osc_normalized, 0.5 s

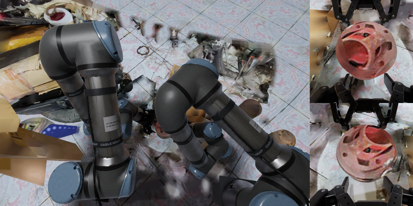R 292 -22 38, 9 54 -84, 98 -18 -1, 77. L 310 88 38, -10 -54 -84, -99 17 0, 75. Camera 78 1 1002, 37 11 -92, 13 -99 -7

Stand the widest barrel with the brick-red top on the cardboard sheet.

[0.004, 0.027, 0.039, 0.000, 0.000, 0.000, -0.74, -0.003, -0.020, 0.032, 0.000, 0.000, 0.000, -0.73]
